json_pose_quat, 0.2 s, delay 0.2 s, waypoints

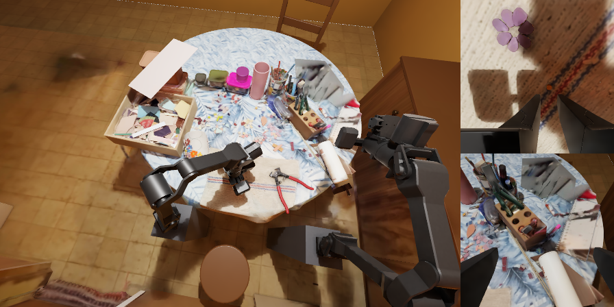R 354 -296 290, 77 5 -64, 4 -100 -3, 86. L 214 91 39, -1 2 -100, -83 -56 -1, 15. Camera -7 71 815, 39 6 -92, 16 -99 1
{"right": {"position": [0.354, -0.296, 0.290], "rotation": [0.020, -0.905, -0.012, -0.426], "gripper": 0.086}, "left": {"position": [0.214, 0.091, 0.039], "rotation": [0.008, -0.884, 0.468, 0.009], "gripper": 0.015}}

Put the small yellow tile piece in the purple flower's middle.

{"left": {"position": [0.213, 0.090, 0.034], "rotation": [0.009, -0.884, 0.467, 0.010]}}
